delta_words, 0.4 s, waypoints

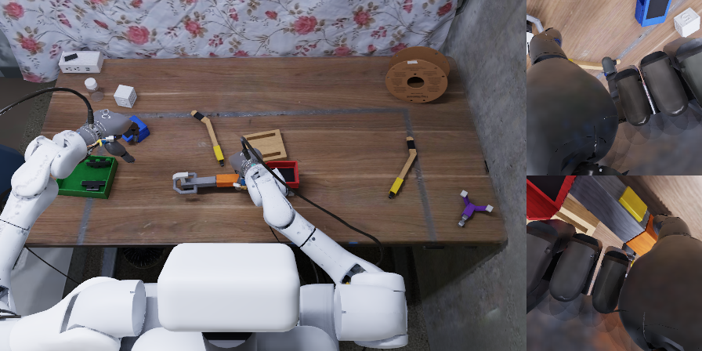R -72 1183 658, 2 100 0, 2 0 -100, 25, tips -53 -146 234, -51 -181 235, -23 -145 131, -4 -146 130, 13 -153 123. L -361 1025 667, 0 100 1, -1 -1 100, 55, tips -66 141 220, -66 206 219, -29 158 121, -10 158 117, 5 162 110. Camera 1252, 0 87 50, 100 0 0

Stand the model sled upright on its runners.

R right 1 down 3 tipright 1 close 25t500500500l500500500 L right 0 open 3t500501500i500500500r500500500
